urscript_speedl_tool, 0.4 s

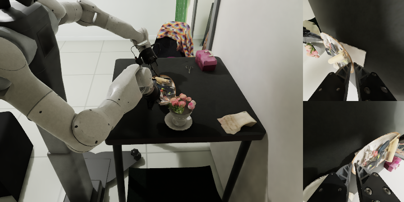R 46 665 804, 37 83 41, 13 -49 86, 8. L 47 661 1041, 45 67 -59, -2 66 75, 6. Camera 721, 0 63 77, 100 -1 0

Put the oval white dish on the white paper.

speedl(in_tool([-0.026, 0.030, 0.050, -0.02, 0.03, -0.05]), a=5) # right
rq_move(255) # right
speedl(in_tool([-0.032, 0.041, 0.005, -0.01, -0.06, -0.05]), a=5) # left
rq_move(255) # left
